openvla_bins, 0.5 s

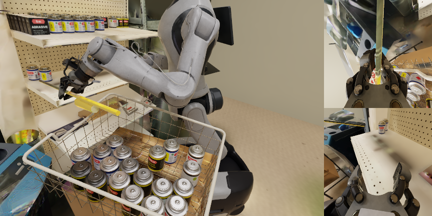R -316 -304 1349, -90 29 -34, -44 -44 78, 94. L -396 -47 744, -73 64 21, 55 39 74, 10. Camera 156, 7 -88 -46

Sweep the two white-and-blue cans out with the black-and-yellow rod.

126 127 128 127 129 130 198 104 127 142 129 133 122 0
